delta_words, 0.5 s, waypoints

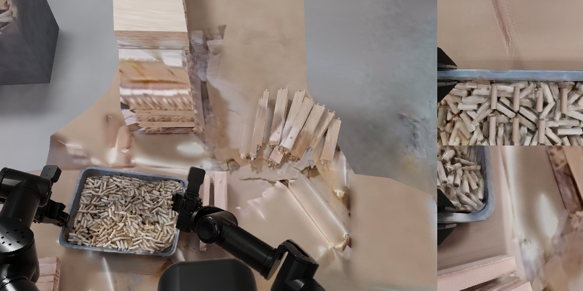R -100 1270 513, -13 81 57, 96 25 -14, 11. L -485 1267 419, 20 98 -3, 98 -20 -10, 11. Camera 1320, 1 87 49, 100 -1 0

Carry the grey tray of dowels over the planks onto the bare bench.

R left 3 down 2 away 1 tipaway 0 open 11 L down 7 near 3 tipnear 1 open 16
